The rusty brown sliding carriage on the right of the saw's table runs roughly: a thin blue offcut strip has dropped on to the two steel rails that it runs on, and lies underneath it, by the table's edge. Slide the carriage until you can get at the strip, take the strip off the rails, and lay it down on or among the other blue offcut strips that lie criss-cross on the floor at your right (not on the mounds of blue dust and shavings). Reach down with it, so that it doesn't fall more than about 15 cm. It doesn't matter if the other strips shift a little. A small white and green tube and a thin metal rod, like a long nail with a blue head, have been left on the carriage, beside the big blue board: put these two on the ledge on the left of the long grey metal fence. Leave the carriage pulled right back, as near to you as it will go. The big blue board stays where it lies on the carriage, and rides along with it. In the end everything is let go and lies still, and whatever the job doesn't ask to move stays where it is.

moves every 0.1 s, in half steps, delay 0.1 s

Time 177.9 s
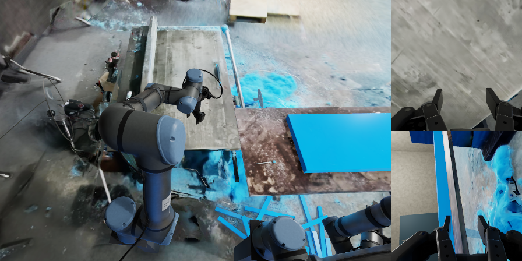C556 R718764324553521582488598483040 L507743428500600500572500431062

L640514422500532500500
L641514423500532500500
L641514423500532500500
L643512423498532501500
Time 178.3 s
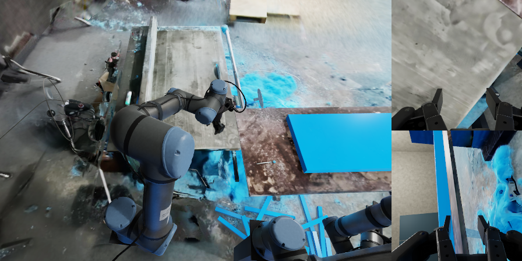C556 R718764324553521582488598483040 L533744414500600500557500418062

L640514422498532501500
L640514420498532501500
L640514420500530500500
L642514419500530500500
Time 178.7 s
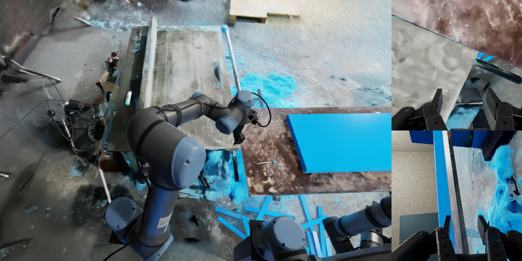C556 R718764324553521582488598483040 L555746401500600500542500409062

L642514419500532500500
L633514424498530501500
L624512429498528501500
L601512441498522501500
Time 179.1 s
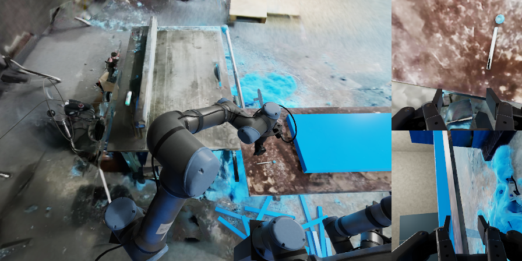C556 R718764324553521582488598483040 L580748388500600500524500403062

L584510449500520500500
L554508465501512502500
L538508475501508502500
L516506486
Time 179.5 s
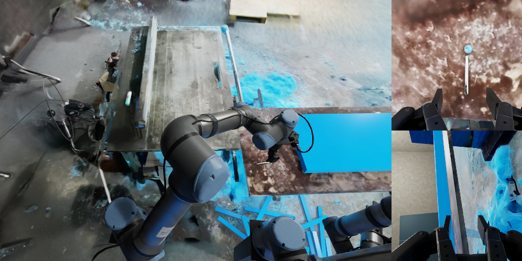C556 R718764324553521582488598483040 L597749379500600500512500401062

L508506491
L503504495
L503504495
L503504495
L503504495
L501502496
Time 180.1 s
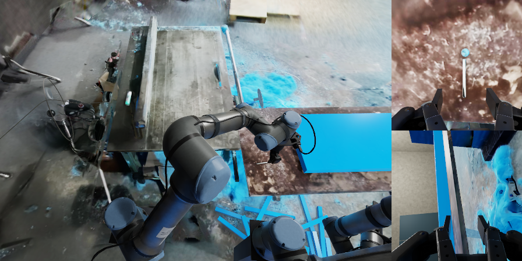C556 R718764324553521582488598483040 L598749378500600500511500401062

hold
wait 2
L504512501
L508524499
L513544500
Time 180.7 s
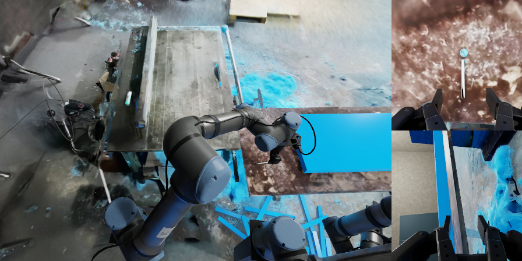C556 R718764324553521582488598483040 L599751377499600500510500401062

L513552500
L509558501
L504558499
L500544500
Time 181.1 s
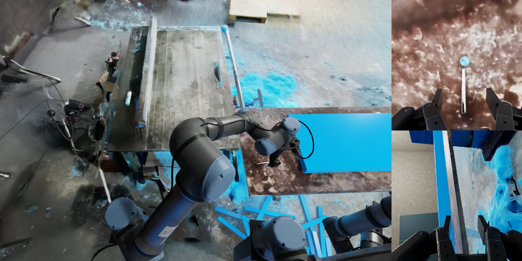C556 R718764324553521582488598483040 L601760377499600500510500401062

L500530500
L500512500500500500460
L498506501500500500460
L498502501500500500460
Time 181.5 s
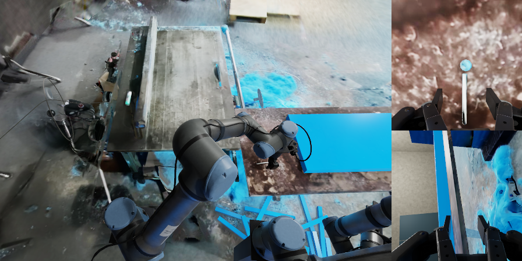C556 R718764324553521582488598483040 L601765377499600500510500401055

L500500500500500500460
L501500502500500500468
L500500500500500500478
L500500500500500500488
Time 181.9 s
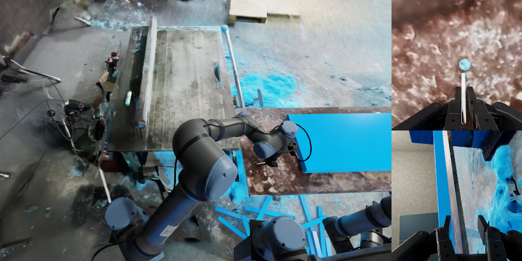C556 R718764324553521582488598483040 L601765377499600500510500401009

L499498498500500500494
L499498498500500500494
L497488499500500500494
L496478499
L489448504
L484428508
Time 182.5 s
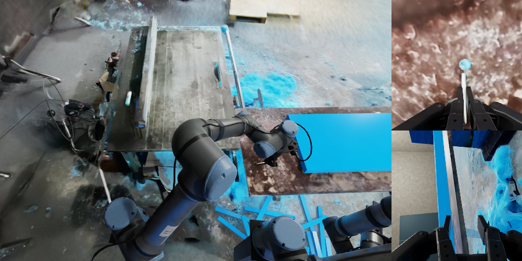C556 R718764324553521582488598483040 L600762377499600500510500401006

L462416519500494500494
L446420528500488500494
L412442540500478500494
L391462545502474499494
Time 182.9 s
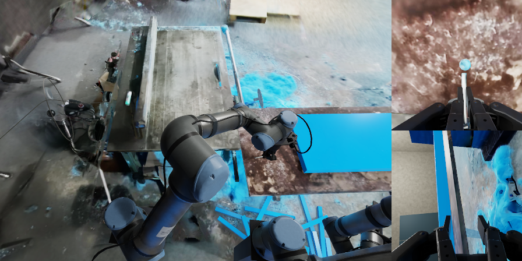C556 R718764324553521582488598483040 L593749379499600499515500401006

L367480555501468497494
L360484560501468497494
L352488562499466498494
L351486560500466500494
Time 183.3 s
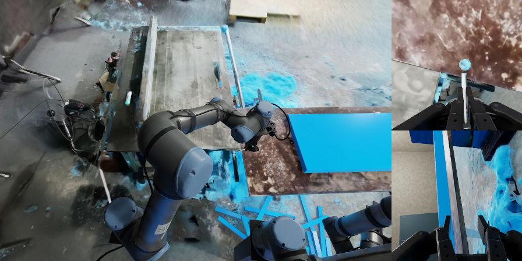C556 R718764324553521582488598483040 L569746388499600499533500406006

L351486560500464500494
L351486560502464499494
L351488560502466499494
L351488560502466499494
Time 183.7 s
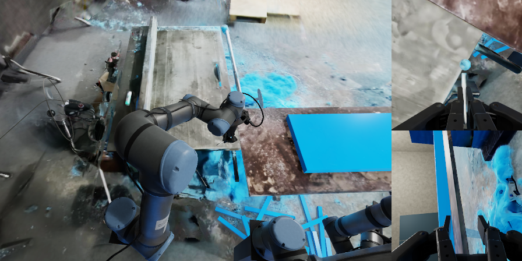C556 R718764324553521582488598483040 L545744397499600499551500414006

L351488560500466500494
L351488558502464499494
L351488558502464499494
L351488558502466499494
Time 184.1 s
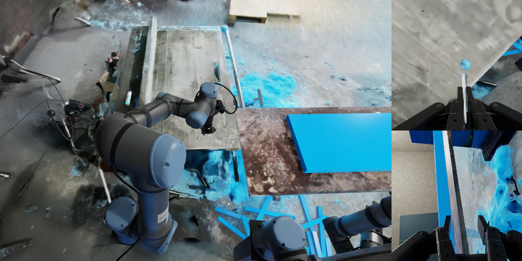C556 R718764324553521582488598483040 L515742409499600499570500429006

L351488558500466500494
L350488556500466500494
L350488556500464500494
L348488557500466500494
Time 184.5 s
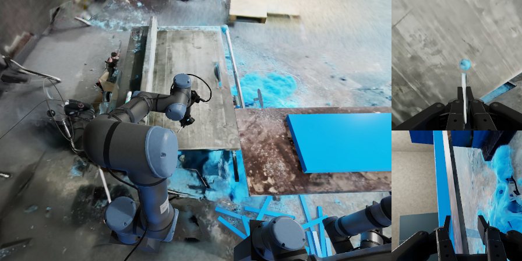C556 R718764324553521582488598483040 L488740420499600499584500446006

L348488557500466500494
L349488559502466499494
L351490558502464499494
L350490556500464500494
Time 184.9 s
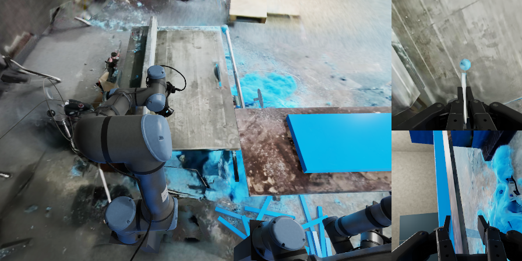C556 R718764324553521582488598483040 L464738429500600499593500462006

L350490556500466500494
L348492557500466500494
L356494554500466500494
L362496553500468500494
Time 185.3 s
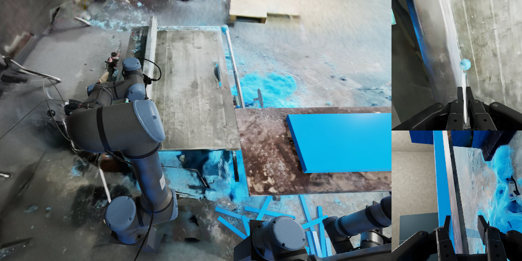C556 R718764324553521582488598483040 L434737440500600500599500486006

L382518544500474500494
L394538537500480500494
L421572528500488500494
L434588524500494500494
